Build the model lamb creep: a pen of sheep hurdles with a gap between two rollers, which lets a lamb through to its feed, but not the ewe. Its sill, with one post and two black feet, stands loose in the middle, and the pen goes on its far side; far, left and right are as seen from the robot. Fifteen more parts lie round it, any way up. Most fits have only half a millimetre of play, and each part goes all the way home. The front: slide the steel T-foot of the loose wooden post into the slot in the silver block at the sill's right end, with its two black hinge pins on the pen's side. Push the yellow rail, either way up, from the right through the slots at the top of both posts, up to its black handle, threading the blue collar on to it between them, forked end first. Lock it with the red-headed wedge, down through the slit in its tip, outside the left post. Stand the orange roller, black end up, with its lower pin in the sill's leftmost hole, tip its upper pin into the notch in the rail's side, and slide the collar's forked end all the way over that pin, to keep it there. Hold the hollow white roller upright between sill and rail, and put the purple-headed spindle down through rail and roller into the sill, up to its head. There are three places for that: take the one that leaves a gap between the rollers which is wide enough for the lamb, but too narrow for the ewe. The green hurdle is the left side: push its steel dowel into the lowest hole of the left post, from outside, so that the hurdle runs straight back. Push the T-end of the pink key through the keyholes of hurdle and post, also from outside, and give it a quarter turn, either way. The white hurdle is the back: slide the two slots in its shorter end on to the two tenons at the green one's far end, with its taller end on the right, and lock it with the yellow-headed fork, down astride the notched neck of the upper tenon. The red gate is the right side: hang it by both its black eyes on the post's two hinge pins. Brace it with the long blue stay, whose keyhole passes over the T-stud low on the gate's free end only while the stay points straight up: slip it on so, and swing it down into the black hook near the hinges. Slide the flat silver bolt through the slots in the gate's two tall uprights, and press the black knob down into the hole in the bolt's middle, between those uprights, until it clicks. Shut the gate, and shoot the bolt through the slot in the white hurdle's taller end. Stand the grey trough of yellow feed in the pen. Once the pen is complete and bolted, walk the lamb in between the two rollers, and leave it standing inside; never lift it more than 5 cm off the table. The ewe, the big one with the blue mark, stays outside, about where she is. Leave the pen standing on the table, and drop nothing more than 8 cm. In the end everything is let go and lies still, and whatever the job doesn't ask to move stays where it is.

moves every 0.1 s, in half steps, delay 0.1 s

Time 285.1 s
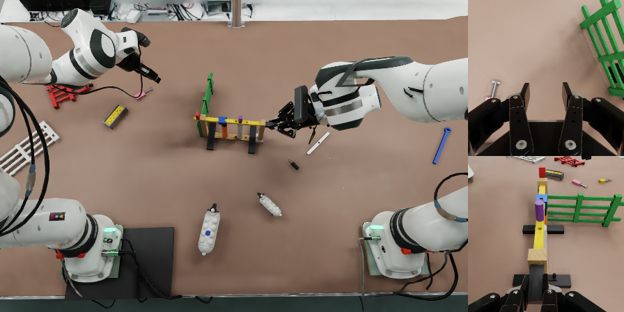C570 R529728363423563507508499600018e618596298 L418728413541590512575474440046e374601310

L406530477540524500500
L410534477538522502500
L416542479534520502500
L422550481532518504500
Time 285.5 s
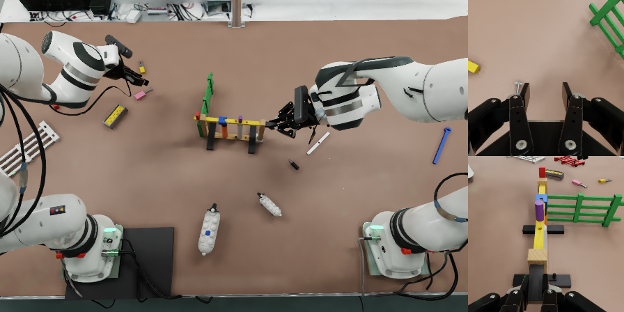C570 R529728363423563507508499600018e618596298 L407731414548584526569483429046e370600309

L426564483528518504500
L430576485526516506500
L436586487522514506500
L442592491522514506500
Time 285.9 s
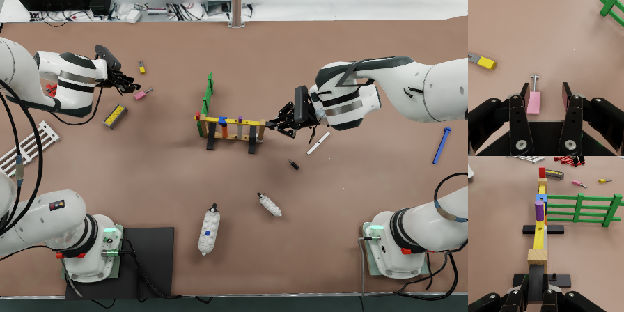C570 R529728363423563507508499600018e618596298 L397738414551578536565493424046e365603313

L462584498516512506500
L478574500510510506500
L490550498506508506500
L494528494504506508500
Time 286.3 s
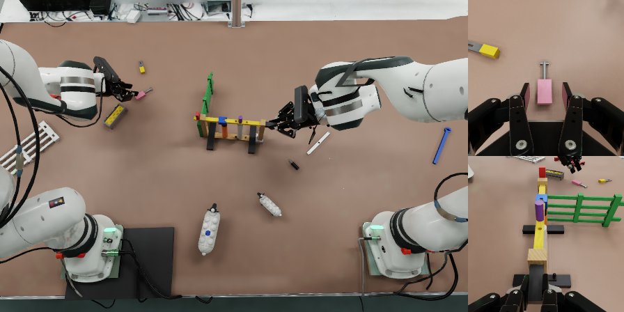C570 R529728363423563507508499600018e618596298 L392749415553575539562497422046e359609319

L492514490504506508500
L488506486504506510500
L488504482504506510500
L486506480504506510500
